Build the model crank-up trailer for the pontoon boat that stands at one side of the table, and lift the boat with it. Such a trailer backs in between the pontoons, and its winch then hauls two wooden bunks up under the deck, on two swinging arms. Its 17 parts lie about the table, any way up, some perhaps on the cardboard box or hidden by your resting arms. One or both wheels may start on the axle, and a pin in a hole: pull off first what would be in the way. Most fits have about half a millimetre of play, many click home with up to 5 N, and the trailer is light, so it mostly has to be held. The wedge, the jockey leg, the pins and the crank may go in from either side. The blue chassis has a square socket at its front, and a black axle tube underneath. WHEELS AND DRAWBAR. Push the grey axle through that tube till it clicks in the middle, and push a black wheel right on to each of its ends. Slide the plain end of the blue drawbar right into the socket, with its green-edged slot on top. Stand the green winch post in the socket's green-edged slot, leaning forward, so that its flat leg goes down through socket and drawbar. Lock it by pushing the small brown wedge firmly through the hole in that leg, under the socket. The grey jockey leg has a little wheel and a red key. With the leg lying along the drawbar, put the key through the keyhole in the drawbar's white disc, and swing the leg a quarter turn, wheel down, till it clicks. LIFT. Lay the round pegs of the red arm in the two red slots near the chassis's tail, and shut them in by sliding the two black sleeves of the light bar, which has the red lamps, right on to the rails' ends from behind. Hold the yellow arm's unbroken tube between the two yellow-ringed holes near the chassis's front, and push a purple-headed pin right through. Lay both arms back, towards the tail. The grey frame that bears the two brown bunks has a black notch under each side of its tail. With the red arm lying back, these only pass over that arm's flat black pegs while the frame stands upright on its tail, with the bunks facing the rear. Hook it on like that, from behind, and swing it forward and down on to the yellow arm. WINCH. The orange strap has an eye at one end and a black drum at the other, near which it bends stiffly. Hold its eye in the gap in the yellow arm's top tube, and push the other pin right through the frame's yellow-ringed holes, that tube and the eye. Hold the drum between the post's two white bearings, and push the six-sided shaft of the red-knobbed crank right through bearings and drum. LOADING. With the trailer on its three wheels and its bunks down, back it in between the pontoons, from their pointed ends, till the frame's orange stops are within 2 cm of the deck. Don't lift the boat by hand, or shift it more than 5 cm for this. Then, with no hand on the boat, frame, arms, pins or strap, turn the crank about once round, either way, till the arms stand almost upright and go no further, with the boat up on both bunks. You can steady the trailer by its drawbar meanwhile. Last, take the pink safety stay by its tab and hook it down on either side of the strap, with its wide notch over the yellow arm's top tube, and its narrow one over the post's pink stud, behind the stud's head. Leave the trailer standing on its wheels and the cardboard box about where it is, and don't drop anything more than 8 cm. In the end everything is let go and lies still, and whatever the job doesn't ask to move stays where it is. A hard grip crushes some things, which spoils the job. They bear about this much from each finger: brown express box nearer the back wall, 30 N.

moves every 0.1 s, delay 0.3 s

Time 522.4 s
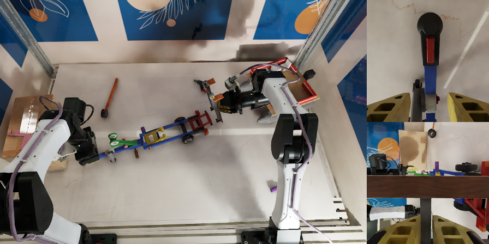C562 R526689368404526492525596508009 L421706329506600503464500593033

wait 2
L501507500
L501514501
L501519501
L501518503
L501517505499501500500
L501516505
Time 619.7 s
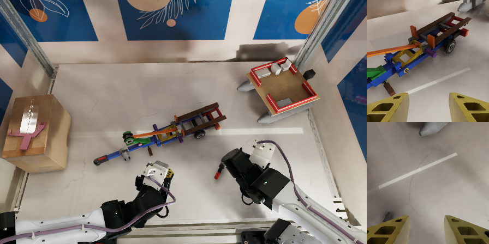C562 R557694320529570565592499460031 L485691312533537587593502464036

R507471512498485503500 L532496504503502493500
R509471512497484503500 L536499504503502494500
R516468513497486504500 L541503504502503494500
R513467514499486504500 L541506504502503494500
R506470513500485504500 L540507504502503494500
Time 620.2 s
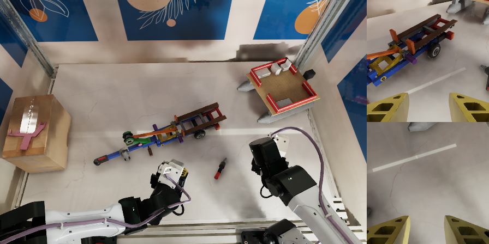C562 R569690320525578557595494468031 L497693314536537585592502460036

R502475512500486503500 L539508503502503494500
R497481512502488503500 L539512501502503494500
R493485512503491503500 L538515500502503494500
R492487512505493502500 L536515500502503494500
R493485513506495502500 L531515500502503494500
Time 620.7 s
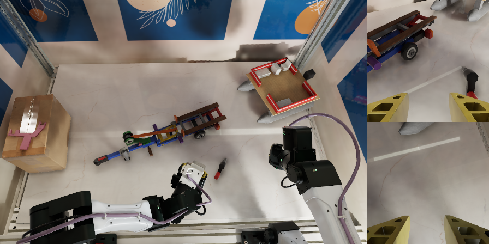C562 R578683321519583553597494475031 L513700315540538584590502457036

R494484514506496502500 L525511500502502494500
R495484514507497502500 L521509500502502495500
R496486512506497502500 L518507500502502495500
R497491510505498501500 L514504500502501495500
R499493508504499501500 L512504500502501496500
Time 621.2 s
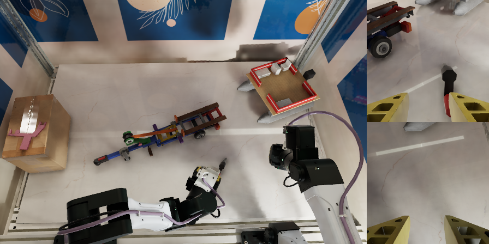C562 R577683321515584552598494480031 L524708314543537582588501453036

R500494507504500501500 L510504500502501497500
R500496505503501500500 L509504500502501497500
R500498504 L508505500502501497500
R500499502 L508506500501501497500
L508505500501501498500
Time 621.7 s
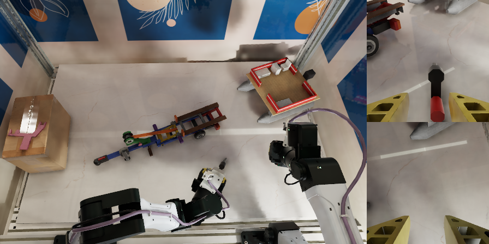C562 R576680323513582555598496482031 L529711314545536582588499452036

L506503500
L504501500502501497500
L503501500
L502502500
L501502500
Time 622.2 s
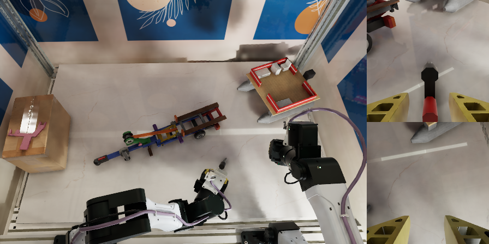C562 R576680324513582556598497482031 L531713314545536582588499452036

hold
hold
L499502500
L498502500
L498503499
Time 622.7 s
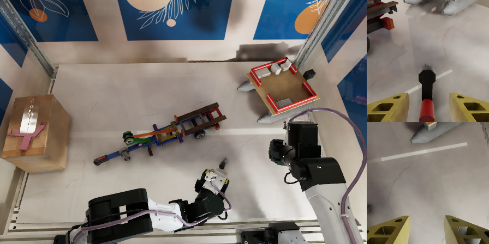C562 R576680324513582556598497482031 L532713314547534582587497451036

L497504499
L497504499
L497504500
L498502500
L499502500
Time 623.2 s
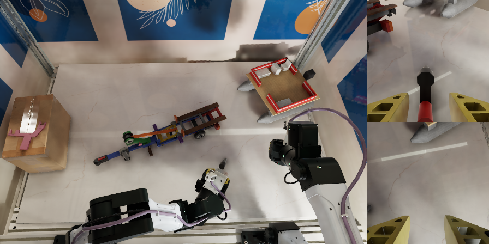C562 R576680324513582556598497481031 L532713314547532582587497451036

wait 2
L502503508
L504505515500499501500
L504504516
L508498519
L510493521501498497500
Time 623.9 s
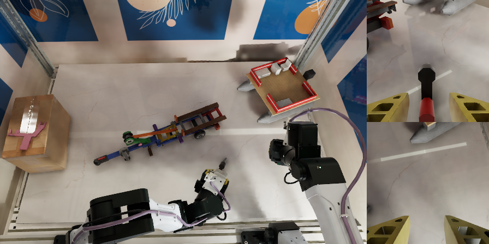C562 R576680324514581556598497481031 L532714314547534581587498450036

L511492521501499497500
L510494519
L507493515
L507493515501499497500
L508492515501498497500
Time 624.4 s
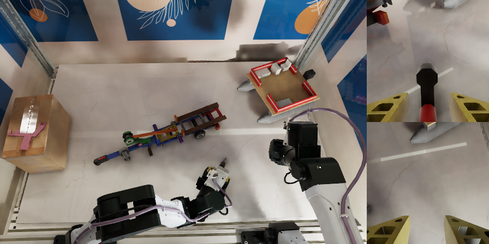C562 R576680324514581556598497481031 L533718317547535581587500450036

L509493517501498497500
L508493517501498497500
L505493515501498497500
L504492512501499497500
L504491510501499497500
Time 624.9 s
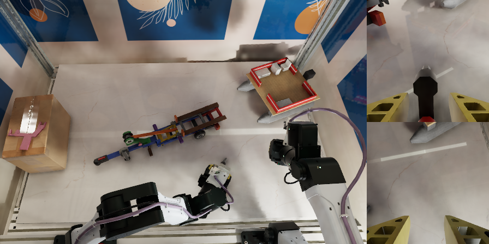C562 R576680324514581556598497481031 L535719320547535581586500450036

L504490510501499497500
L503490510501498497500
L503490511501498497500
L503491509501498497500
L502494506
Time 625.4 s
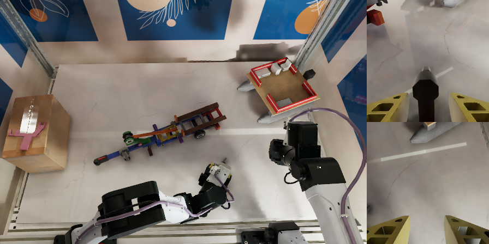C562 R576680324514581556598497481031 L536719321547536581586500449036

L501498502
hold
hold
L500500500500500500464
L500499500500500500464
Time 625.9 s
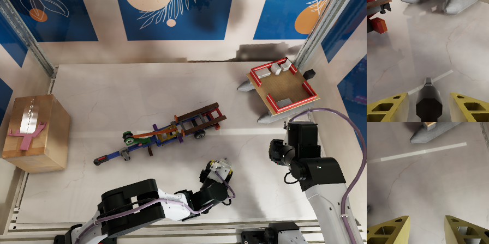C562 R576680324514581556598497481031 L536717323547534582587498451036

L500499500500500500482
L500500500500500500481
L500500500500500500481
L500493500
L500485500
L500479500
L499473500
L499473500
L500474500
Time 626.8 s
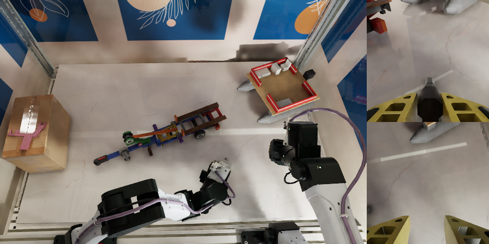C562 R576680324514581556598497481031 L536717323547534582587499451020

L500479500
L499483500
L499484499
L499483499
L499484500
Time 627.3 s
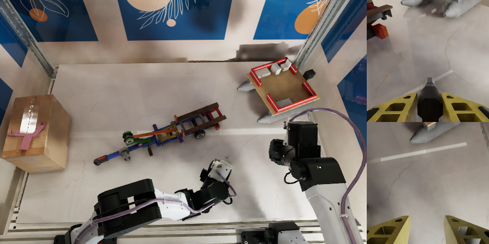C562 R576680324514581556598497481031 L537714323547534582587499451020

L500489500
L499498500
L499504500
L499504500
L499503500
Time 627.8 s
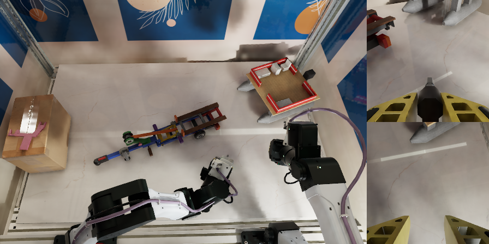C562 R576680324514581556598497481031 L537709323547533582587498451020

L500502500
L500503500
L500502500
L500502500
L500502500
L500502500
R494498504499495500500 L494502499501500505490
R488497508498491501500 L488501499502499509490
R479493515497485501500 L478499497504499515490
R471489519497479502500 L470495496505499520490
R464488522497475502500 L462491496507498524490
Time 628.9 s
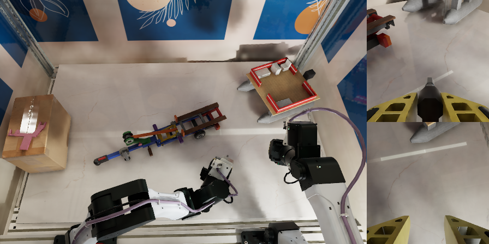C562 R576680324513582556598496482031 L536710323547534582587500450020

R460489522496472503500 L459489496508497526490
R457491521496471503500 L456492495509497528490
R456492520496470503500 L455496494509497530490
R455493518497469504500 L454497493509497531490
R454493517497469504500 L454496494509497532490
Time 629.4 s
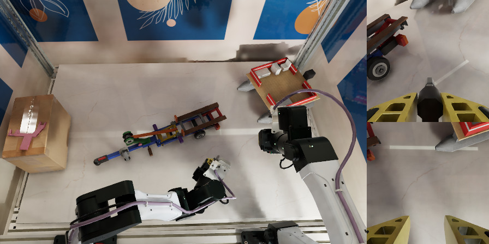C562 R566677333501585553600495505031 L528707322540539583584522450020

R453494516497469505500 L453495494510497532490
R451495515497469505500 L453494494510497532490
R450497513498469505500 L453494493510497532490
R450498511498469506500 L453494493510498532490
R449499509498468506500 L454493492510498532490
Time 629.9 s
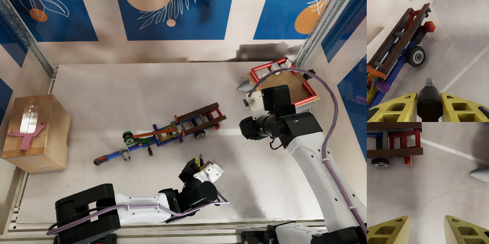C562 R550676342483587546592498538031 L513704321525541588572553455020

R449499509498468507500 L454493491510498532490
R462499503498476506500 L466495493508498524490
R462500501498477507500 L466494492508498524490
R459501500498475507500 L464493492508498526490
R465500501499480507500 L468495492507498521490
